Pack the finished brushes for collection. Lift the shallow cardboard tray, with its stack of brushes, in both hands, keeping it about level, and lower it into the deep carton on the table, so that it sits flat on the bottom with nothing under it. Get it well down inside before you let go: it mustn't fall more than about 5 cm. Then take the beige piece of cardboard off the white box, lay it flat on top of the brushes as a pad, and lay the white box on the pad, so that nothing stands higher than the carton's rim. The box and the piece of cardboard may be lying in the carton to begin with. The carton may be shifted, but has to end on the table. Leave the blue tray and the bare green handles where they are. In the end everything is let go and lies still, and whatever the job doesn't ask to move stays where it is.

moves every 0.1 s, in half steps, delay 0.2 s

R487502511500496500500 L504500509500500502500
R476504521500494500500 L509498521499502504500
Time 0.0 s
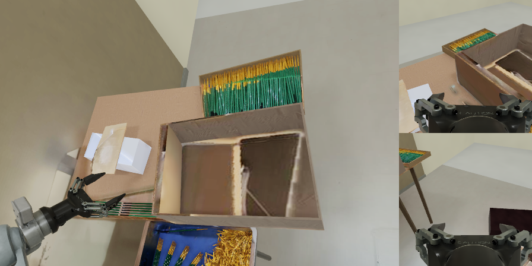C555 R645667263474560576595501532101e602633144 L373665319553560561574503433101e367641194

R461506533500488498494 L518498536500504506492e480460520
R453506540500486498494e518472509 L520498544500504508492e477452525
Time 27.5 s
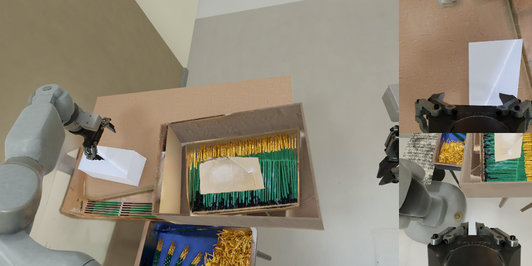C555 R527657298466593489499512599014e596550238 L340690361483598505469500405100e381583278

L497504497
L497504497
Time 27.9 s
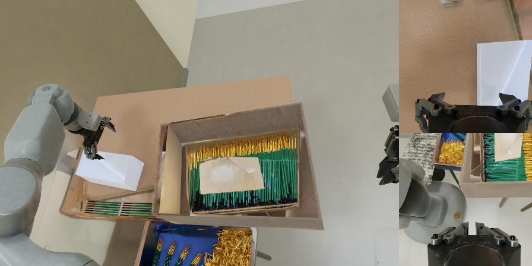C555 R527657298466593489499512599014e596550238 L340690361483598505469500405100e380584278

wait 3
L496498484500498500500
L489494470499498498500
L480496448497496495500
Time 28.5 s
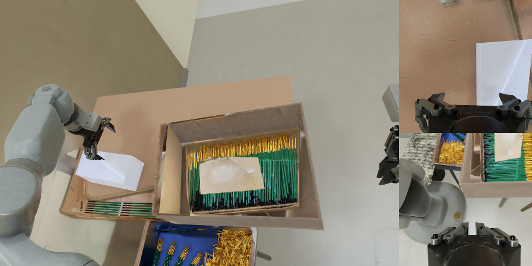C555 R527657298466593489499512599014e596550238 L339690360483598506470500405100e379583277

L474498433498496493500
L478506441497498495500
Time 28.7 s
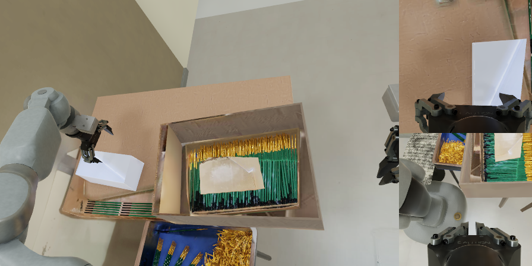C555 R527657298466593489499512599014e596550238 L337689355484599505471500404100e376583272

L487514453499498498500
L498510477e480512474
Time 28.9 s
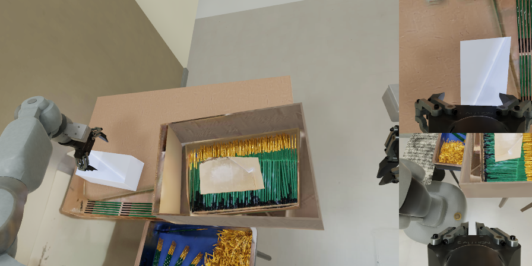C555 R527657298466593489499512599014e596550238 L334689349486599504473500404100e373583267

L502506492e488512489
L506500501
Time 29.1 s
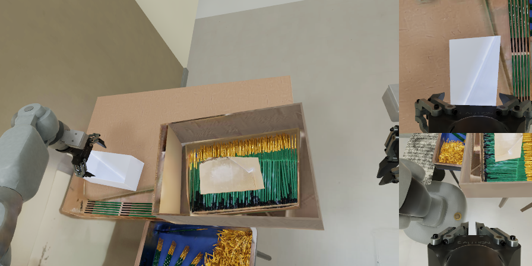C555 R527657298466593489499512599014e596550238 L333691346486599503474499404100e371584265

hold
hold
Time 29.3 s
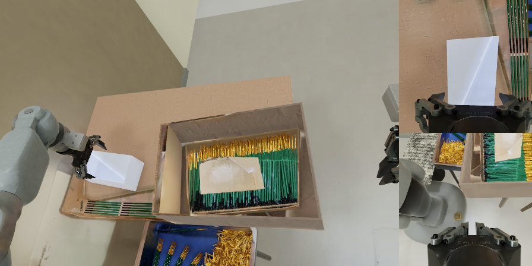C555 R527657298466593489499512599014e596550238 L333691346486599504473500404100e371584264

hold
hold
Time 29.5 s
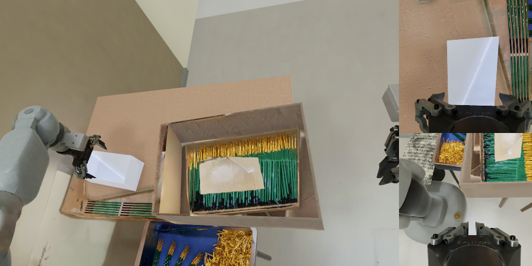C555 R527657298466593489499512599014e596550238 L334691346487599504473500404100e371584264

L498512500
L498526500
L498536500
L498536501
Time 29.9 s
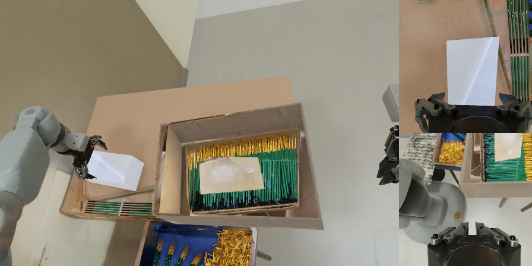C555 R527657298466593489499512599014e596550238 L333693346487599503473500404100e371585264

L498528501
L500520502
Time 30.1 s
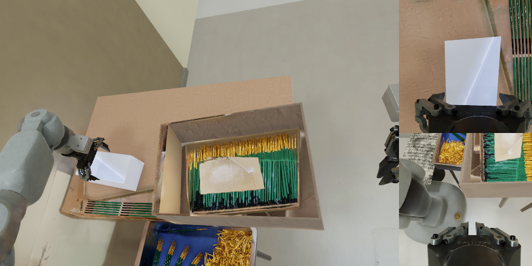C555 R527657298466593489499512599014e596550238 L333697346487599503473500404100e371586266

L499512504500500500482
L500508502500500500482
